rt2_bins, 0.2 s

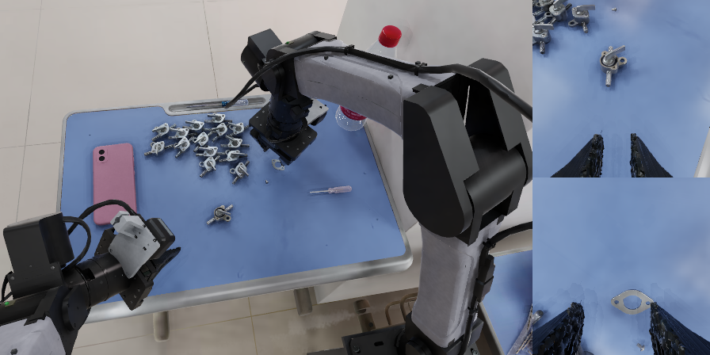R 370 -80 29, 3 0 -100, -78 -63 -2, 44. L 209 125 54, 41 -72 -56, -86 -50 1, 20. Camera 32 56 634, 43 -16 -89, -18 -98 9

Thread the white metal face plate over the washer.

0 128 128 128 129 128 128 132 128 128 128 128 128 128 201
